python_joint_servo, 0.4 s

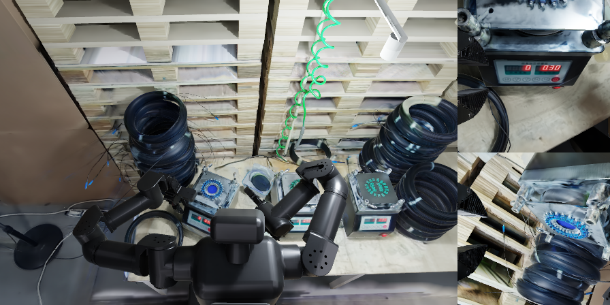R joints -104 -29 132 -153 -77 89 -90, 367 -72 387, 83 47 -31, 3 50 87, 35. L joints -46 72 -60 -125 -6 23 -79, 343 245 266, -10 -19 -98, -91 42 1, 29. Camera -197 29 1518, 57 -1 -82, -1 -100 0
right.servo_j([-1.815, -0.498, 2.312, -2.669, -1.352, 1.559, -1.566])
right.gripper.move(0.035)
left.servo_j([-0.802, 1.254, -1.042, -2.174, -0.098, 0.399, -1.375])
left.gripper.move(0.029)

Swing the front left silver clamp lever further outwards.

right.gripper.move(0.036)
left.servo_j([-0.803, 1.259, -1.038, -2.173, -0.099, 0.400, -1.373])
left.gripper.move(0.030)
